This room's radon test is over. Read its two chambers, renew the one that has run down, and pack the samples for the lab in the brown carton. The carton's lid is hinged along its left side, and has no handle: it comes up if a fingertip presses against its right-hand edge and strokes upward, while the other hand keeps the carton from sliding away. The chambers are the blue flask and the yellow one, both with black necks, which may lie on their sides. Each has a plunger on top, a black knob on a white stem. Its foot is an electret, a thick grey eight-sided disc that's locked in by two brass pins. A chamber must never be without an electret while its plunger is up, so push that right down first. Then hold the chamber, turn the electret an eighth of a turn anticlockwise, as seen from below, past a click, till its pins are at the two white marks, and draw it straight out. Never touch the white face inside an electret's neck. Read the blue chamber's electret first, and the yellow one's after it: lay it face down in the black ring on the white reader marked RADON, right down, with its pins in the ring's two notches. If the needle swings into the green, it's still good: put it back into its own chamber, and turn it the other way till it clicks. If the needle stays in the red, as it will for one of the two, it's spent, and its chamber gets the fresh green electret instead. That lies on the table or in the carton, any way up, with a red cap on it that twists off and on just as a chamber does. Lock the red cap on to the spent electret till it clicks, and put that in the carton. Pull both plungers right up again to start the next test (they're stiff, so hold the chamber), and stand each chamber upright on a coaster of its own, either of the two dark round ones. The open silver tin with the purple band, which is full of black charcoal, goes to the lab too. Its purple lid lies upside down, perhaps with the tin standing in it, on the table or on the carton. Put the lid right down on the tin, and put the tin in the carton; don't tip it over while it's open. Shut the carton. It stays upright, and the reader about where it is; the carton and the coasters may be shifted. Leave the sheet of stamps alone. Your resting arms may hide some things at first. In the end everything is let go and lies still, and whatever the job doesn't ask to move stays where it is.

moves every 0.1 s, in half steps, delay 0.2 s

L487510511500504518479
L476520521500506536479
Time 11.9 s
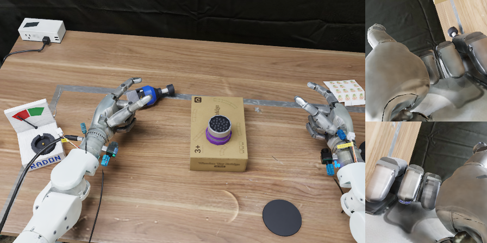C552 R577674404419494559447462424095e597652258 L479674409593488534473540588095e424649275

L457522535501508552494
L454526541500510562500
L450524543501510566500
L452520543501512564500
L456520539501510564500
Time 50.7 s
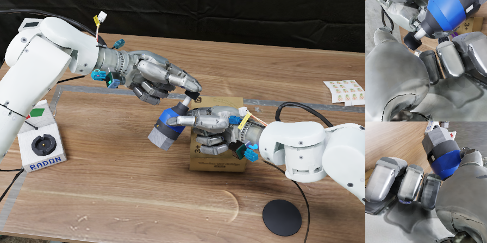C552 R499653369402522499484425435054e604641275 L506640381580529448515575564072e414620304

R606530515508514483490 L382498540506486536500
R614532518508516481490 L374506527506486538500
R614532514508516483490 L373514517506488536500e447434477
R614530514508516483490 L370522511503488534500e449436473
R614532512508516481490 L368524512503486534500
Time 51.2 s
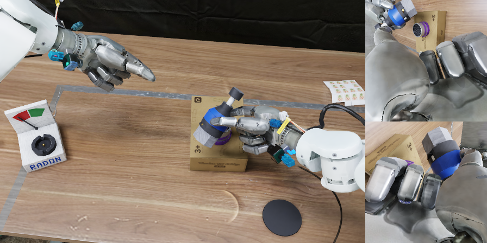C552 R527660375408536514464435433054e616636265 L478642389575550456490574567072e406609303

R614530512508514481490 L370526509503486534500
R614532510506514481490 L374528505501488532500
R618534510506516479490 L374528503501488532500
R620534510506516479490 L374528503501486532500
R620532510506516479490 L374530503501486532500
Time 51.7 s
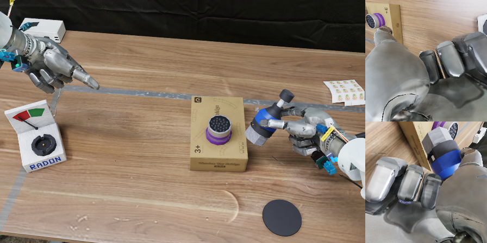C552 R557667379418549530445448435054e625629255 L445650391561571466462565565072e398599297

R621532508506518479490 L375532501499488532500
R621530506506518479490 L375534501499488532500e488480485
R621532504506516479490 L377536501499486532500
R621532504506516479490 L375540499500486534500
R623532501506516479490 L379544498499486532500
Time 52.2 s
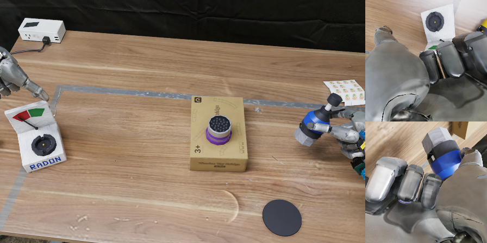C552 R587674382434560545427465441054e630623247 L412659392542586472437550559072e395595293

R622532497506518479490 L383556498499486532500
R622534497506518477490 L387564498498486534500
R612536495506516477490 L403576498498488534500
R604538493506516479490e491520487 L416580503497488532500
R586544491506514479490e485530491 L436582507497488530500
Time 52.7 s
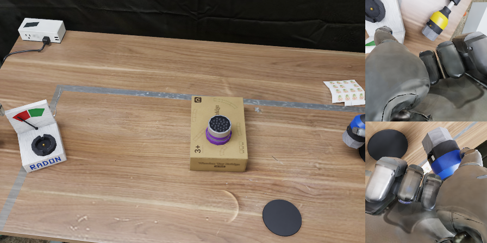C552 R618680383455568558414485451054e631621243 L382672393516596476418526551072e396598295

R572546493506514481490 L453580511499488530500
R540552494503508490490 L477570514501488528500
R514556497500504496490 L491562513501488526500
R502544500 L501548506500494516500
R500534502 L504536498
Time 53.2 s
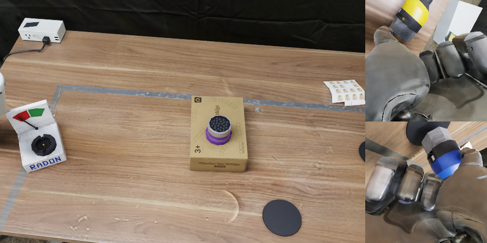C552 R633691381470571564409499458054e628627242 L370690396492597477408502540072e404608302

R498516502 L495516494
R498510500 L498506496
R498510498
R498510496 L498498504
R498510496 L498498502
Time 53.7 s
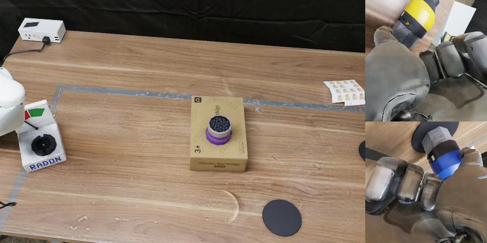C552 R633694382470570565409500459054e626630243 L371695395490596476408500540072e408612304

R498510496 L500498502
R498508496 L500498502
R498508496
R498508496
R498508496 L500510496
R498508496 L499520494500498500500
R498508496 L501526490
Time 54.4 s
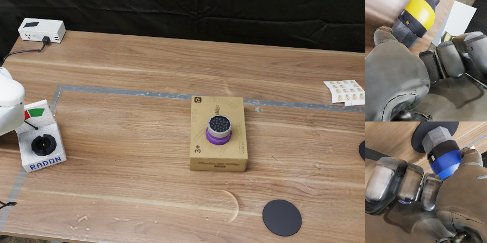C552 R633694382470570565409500459054e626630243 L371695395490597477408500540072e408613304

R498508496 L503520492
R498508496 L499516494
R498508496 L500516496
R498508496 L500518496
R498508496 L502518496
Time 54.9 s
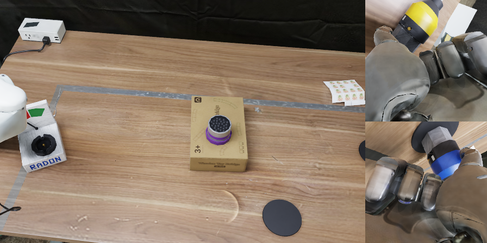C552 R633694382470570565409500459054e626630243 L370699394490597476408500539072e409615304

R498508496 L502516496
R498508496 L502510496
R498508496 L502504498
R498508496
R498508496
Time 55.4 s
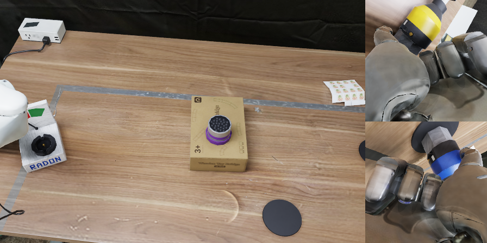C552 R633694382470570565409500459054e626630243 L370702393490597476408500539072e410616303

R498508496
R498508496
R498508496
R498508496
R498508496 L500500500500500500460
R498508496 L500500500500500502460
R498508496 L500500500500500500460
R498508496 L500502500500500500460
R498508496 L500502500500500500460
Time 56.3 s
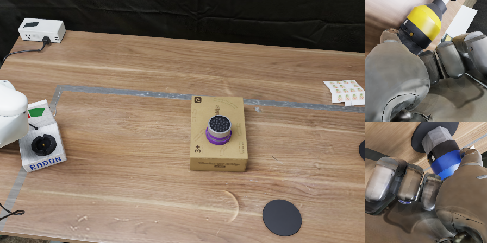C552 R633694382470570565409500459054e626630243 L370702393490597476408500539048e410616303

R498508496
R498508496
R498508496
R498508496
R498508496
R498508496
R498508496
R498508496
R498508496498500500529
R498508496498500500529
R498506496500500500521
R502494502
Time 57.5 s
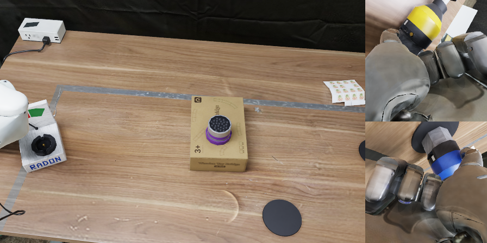C552 R632696381470571564409499459075e626630243 L370702393490597476408500539048e410616303

R504492504
R502494502
R502494502
R500496502
hold
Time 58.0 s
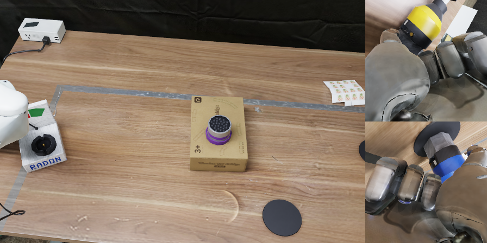C552 R633696381470570564409499459077e626630243 L370702393490597476408500539048e410616303

R510476481 L502468500500498498490
R518454462 L504436498501498494490
R504442439515494492500 L519424494507494471490
R480444426529486487500 L537432486509488449490
R451466417527482487500 L556436476508486439490
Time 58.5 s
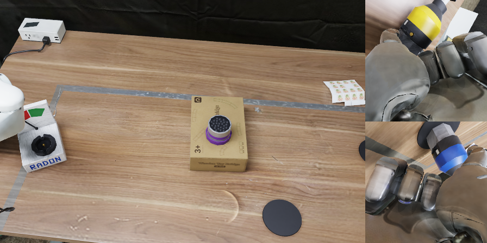C552 R635686376471566569409504458077e629625237 L374695391501597476407510536048e405612300

R435468420525480487500e495490432 L569438471508486439490
R421464434523478490500e487504437 L580442472508488443490
R424462442521480492500 L585448471506488445490
R418458450521478492500 L590452473503490447490
R413458453521478492500e486510457 L590454475501490452490
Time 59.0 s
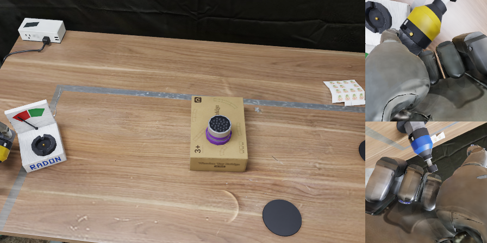C552 R619673359464551578420527446077e629620222 L395682383556581484423558527048e395604289

R411458455519478492500e479520454 L592454478501490452490e493518473
R417456456517480494500 L594454480501492452490e497528474
R416452460519478494500 L600456480499492450490
R411454459519476494500e479518468 L600458478497492452490
R411456459519478492500e472526463 L600456480497492452490
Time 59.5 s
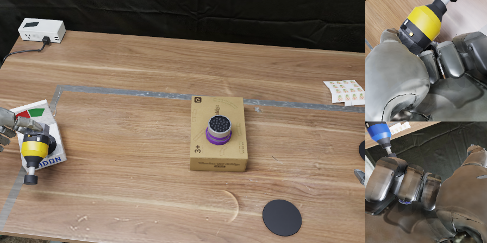C552 R596661348452539578435544438077e627621214 L421671377587547490455587522048e393608282

R419452460519480494500 L603454481497494452490
R416448462519478494500 L601452482497494452490
R412452461519478492500e475524476 L601452482497492452490
R409454459521478492500e467534471 L602450479497492452490e519554474
R417450460521480494500 L602446477497492450490e523556473
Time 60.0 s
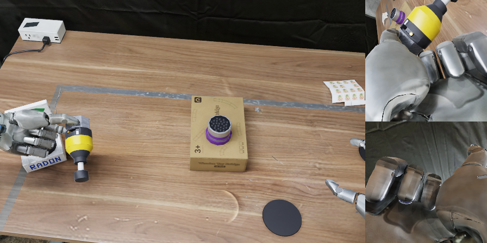C552 R572649338438531572454561435077e623624210 L448660372600506495495599516048e396620277

R418446462521478494500 L592450476495492454490
R414446461521476494500e475528493 L596450474493492452490
R410450461523476492500e467538491 L596448474493492452490
R416446464525478491500 L596448472493490452490
R418448466525478491500 L593446470491490453490
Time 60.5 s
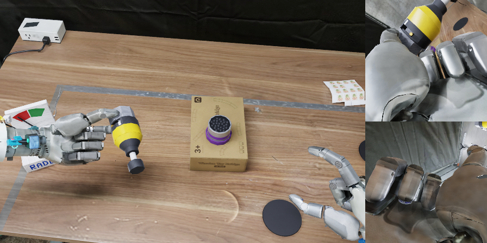C552 R550637326426523564472576441077e618631207 L475646366592462503538592512048e405635269

R418452466525478491500e480532518 L591444468491490453490e544548437
R425458472523478490500e476538523 L582448473490488459490e519526434
R434460481523482490500 L579466466487492467490
R443468492525482489500 L571472467489494473490
R449476497523482490500 L559466472491494475490
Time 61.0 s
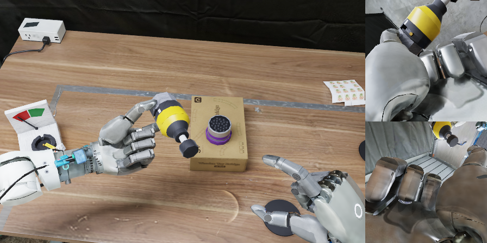C552 R530627318417519553491589455077e613638212 L496632360570431517568572510048e417649257

R468492517514490495500e481534546 L546468479494496479490e523514466
R481504530504496498500e471536535 L540474482494498483490e517508474
R492504523 L523486488497498490490
R499500510 L509492493
R498500502 L502496500
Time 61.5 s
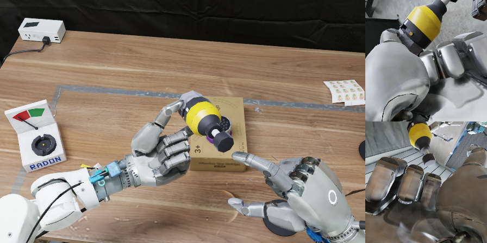C552 R522626321414518548498593463077e610644220 L507626355557422524579560509048e424653249

L502494500
L502494498
L502494498
hold
hold
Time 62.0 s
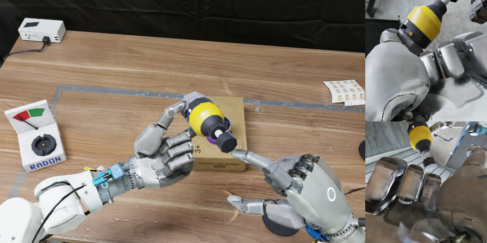C552 R522626321414518548499593463077e610644221 L507626355557421524579560510048e424654248

hold
R495508511
R488516521
R489516525
R491510525
R491510525e478520522
R491514527e476520523
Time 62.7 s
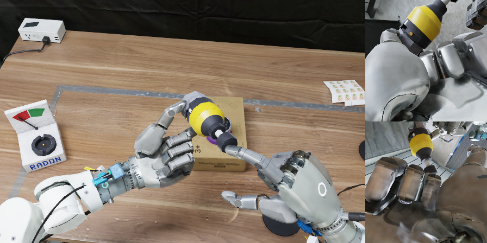C552 R520628325414517548498593463077e608647225 L507625355557421524579560510048e424654248

R493512527
R493510525
R492512521
R494514523
R498512516 L505498493
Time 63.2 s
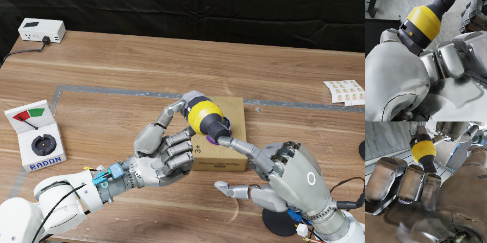C552 R517630330413517547498593464077e604650230 L506626356556421525579560511048e424654248

R499512512e490506503 L509498489
R504506502e493504491 L511498487
R507504493 L511498487
R507500489 L511498487
R507500489 L509498489
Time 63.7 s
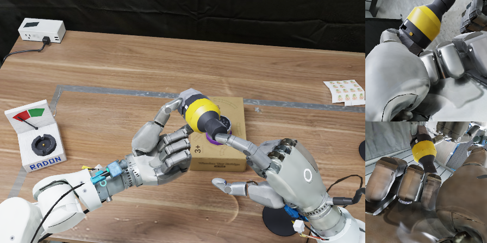C552 R517630331413516547498593464077e603651231 L505626357556421525579560511048e424654248

R509498491 L505498493
R509498489 L504500498
R507498487
R505498491 L496502504
R504500496 L496500504
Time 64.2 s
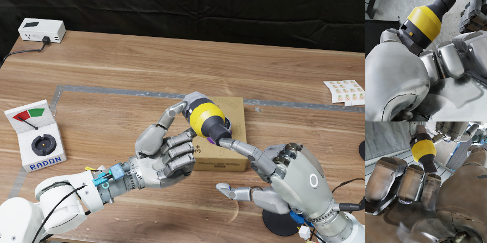C552 R519629328414517548499593463077e603650227 L507625355557421524579560509048e425654248

Re491504495 L496500504
Re491504495 L496500504
hold
hold
hold
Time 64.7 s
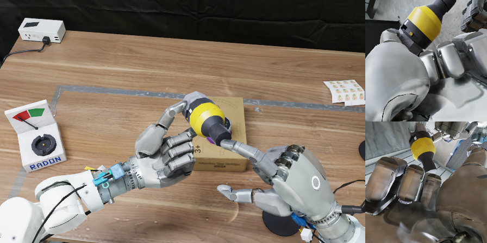C552 R519629327414517548498593463077e603650227 L507625355557421524579560510048e425654248

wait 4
R508484501502498502500
R516468502504498504500
R510464537506500503500
R499466564
R485478574
R477488571
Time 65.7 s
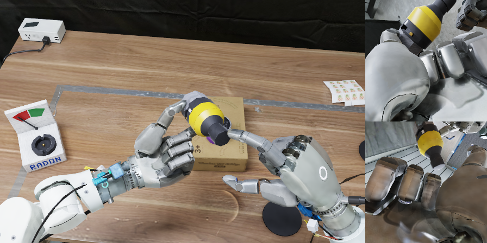C552 R521623334413515548497594465077e603651232 L507625355557421524579560510048e424654248

R470496557500500498500
R466498544
R467500530
R470502521
R481500510
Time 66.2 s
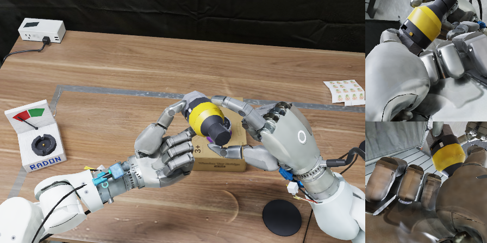C552 R514623346414516548498594465077e599653245 L507625355557421524579560510048e424654248

R492498505
hold
hold
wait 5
R500500500500500500460
R500500500500500500460
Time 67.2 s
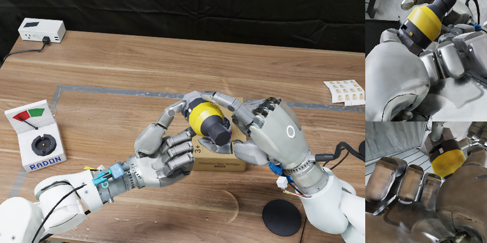C552 R512623348414515548498594465077e597654247 L507625355557421524579560510048e424654248

R500500500500500500460
R500500500500500500460
R500500500500500500460
hold
hold
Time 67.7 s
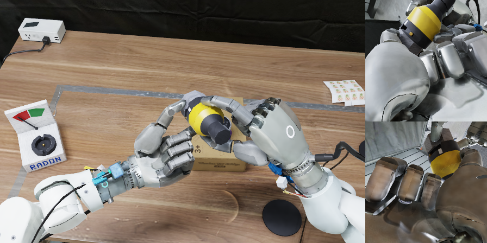C552 R512623348414516548498594465054e597654247 L507625355557421524579560510048e424654248

hold
hold
L502502498500502502521
L502502498500502502521
L500500500500500500516
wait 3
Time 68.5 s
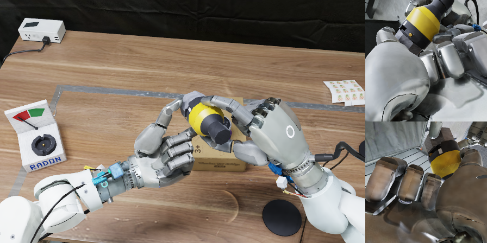C552 R512623348414516548498594465054e597654247 L507625355557421524579560509063e424653249

hold
L500500500508506501500
L500500500516512502500
L498500504522516504500
L499498506526518503500
L499496506528520501500
L501494506528520501500e465468574
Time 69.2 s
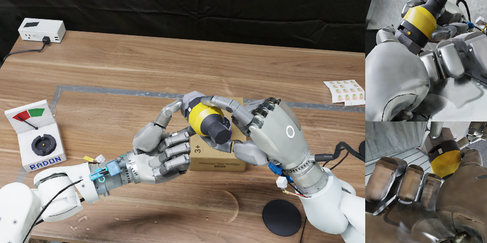C552 R512623348414516548498594465054e597654247 L507626355560420505579561510064e422652258

L501494506524518504500e461462568
L502500504523516506500
L504500504521516504500
L503498506518514502500
L503498506510508501500
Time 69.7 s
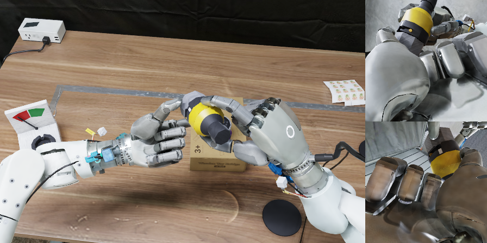C552 R512623348414516548498594465054e597654247 L506626355560423478580560511064e417646272

L502498504
hold
hold
hold
L500500500500500500460
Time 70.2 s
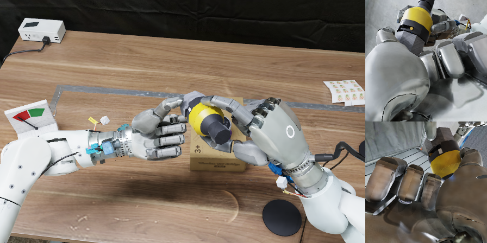C552 R512623348414516548498594465054e597654247 L507625356560425473580559511064e417644277

L500500500500500500460
L500500500500500500460
L500500500500500500460
L500500500500500500460
hold
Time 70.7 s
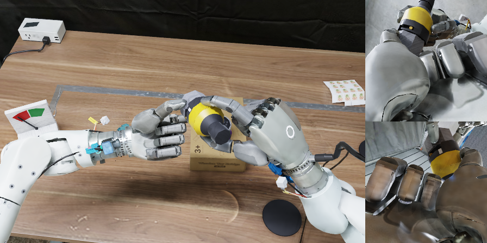C552 R512623348414516548498594465054e598654248 L507625356560425473580559511048e417644277

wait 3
R502500500503498492490
R502498500508494483490
R502498502513490472490
R502498502515488466490
R502496502515486466490
R502496502515486466490
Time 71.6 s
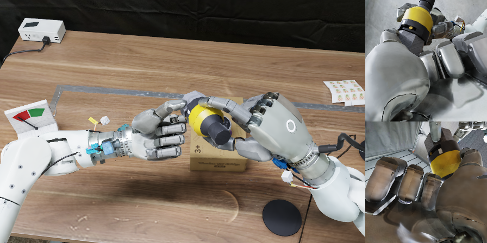C552 R512623348414527544515595472054e603650254 L507625356560425473580559511048e417644277

R502496502515486466490
R500496502516486464490
R500496502516486464490
R500496502515486466490
R500494502515488468490
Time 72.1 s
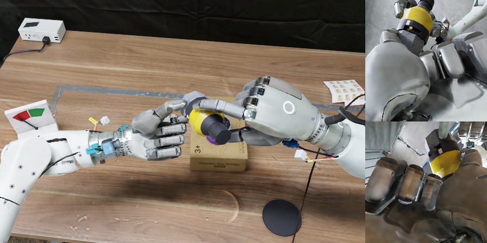C552 R512623348421547539546588488054e611639267 L507625356560425473580559511048e417644277

R500494502515488468490
R500496502513490472490e523444544
R500496502510492479490e522446536
R500498500505496489490
R502502500502498496490 L502504500
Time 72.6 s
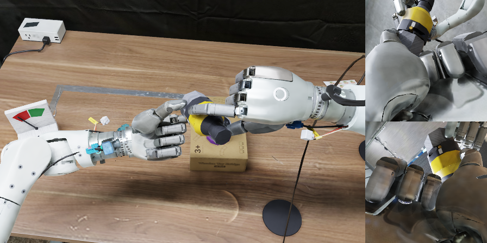C552 R512622348429560538565576501054e615629277 L506625356560425473580559511048e417644277

R502506498498500502490 L500508502
R502506498496502504490 L499508506
R502504498e511492491 L495508513
Re514486495 L493504515
L497502510
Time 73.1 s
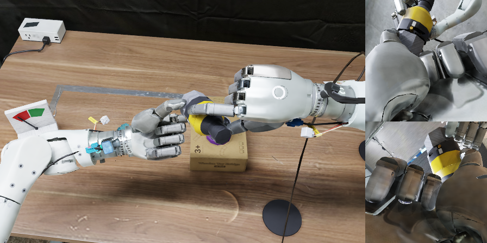C552 R512622348430561537565576501054e617627278 L506626357560425473580560511048e417644278

L497500510
L495500511
L495498509
L498498504
L500496502
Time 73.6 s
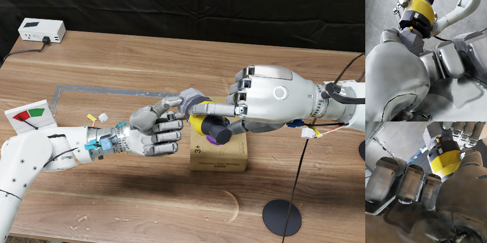C552 R512622348430561537566576501054e618625278 L505627360560425473579560511048e417643280

L500496500
L500496500
L500496500
hold
hold
hold
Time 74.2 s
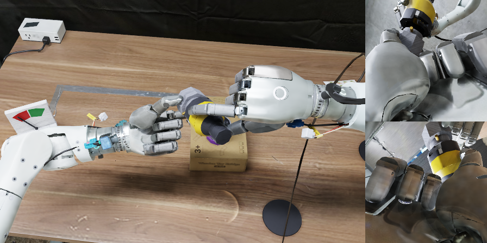C552 R512622348430561537565576501054e618625278 L505627360560425473580559511048e416642280

hold
L484510524503494508490
L471522547508490515490
L445536556516480537490
L429542550521470552490
L408546544524466556490
L403552534522468556490
L401558530520468554490
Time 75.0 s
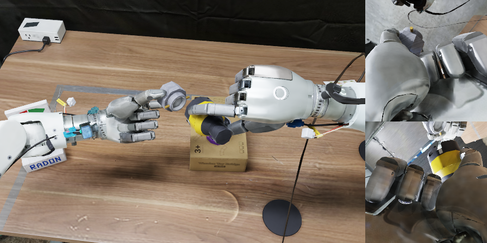C552 R512622348430561537565576501054e618625278 L491637372586453479552578534048e409636278

L398556529519470552490
L398558525517470552490
L398556523517470552490
L399554518515470553490
L397554517515472553490
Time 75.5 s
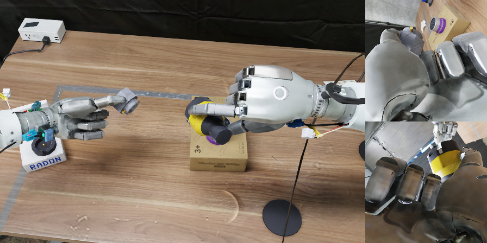C552 R512622348430561537565576501054e618625278 L465651381600501502498583556048e398629266

L397554513515472551490
L399554512515472551490
L400556506515472553490
L402554504517470552490
L405556500517470550490
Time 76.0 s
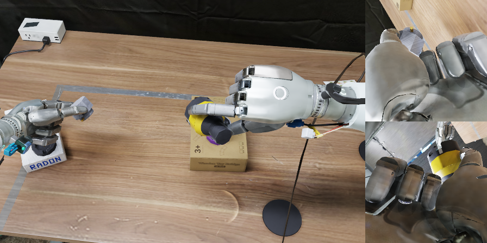C552 R512622348430561537565576501054e618625278 L438665387584545532446559560048e395627255

L409558497515472551490
L425558492513474549490
L439556490515476547490
L463554490512482539490
L479554490509484531490
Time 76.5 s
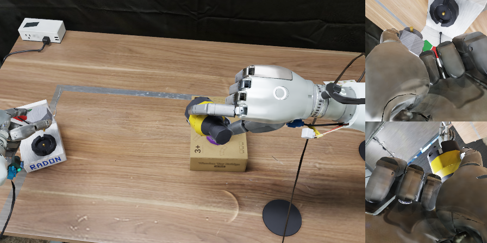C552 R512622348430561537565576501054e618625278 L413676388543568560413515547048e397630248

L494550497504492516490
L506550499
L500526500
L498508500
hold
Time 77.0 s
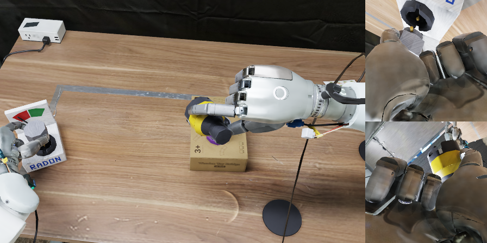C552 R512622348430561537565576501054e618625278 L411687387530571564409502541048e401635248

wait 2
L502502498504500502490
L504506496506500503490
L507514489506500501490
L507516489506500501490
L503516492
